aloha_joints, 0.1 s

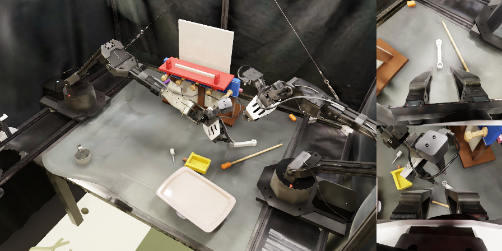R joints -17 -55 51 -1 58 0, 65 -266 214, 18 54 -82, 96 -29 2, 18. L joints 0 47 -29 43 41 -66, 92 -198 63, 44 -57 -69, -78 -63 3, 39. Camera -682 -461 855, 64 36 -68, 49 -87 0
[-0.005, 0.823, -0.505, 0.752, 0.715, -1.144, 0.65, -0.295, -0.955, 0.898, -0.017, 1.012, 0.006, 0.31]

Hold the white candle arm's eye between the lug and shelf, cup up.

[-0.006, 0.840, -0.511, 0.757, 0.721, -1.125, 0.66, -0.295, -0.955, 0.898, -0.017, 1.012, 0.006, 0.32]
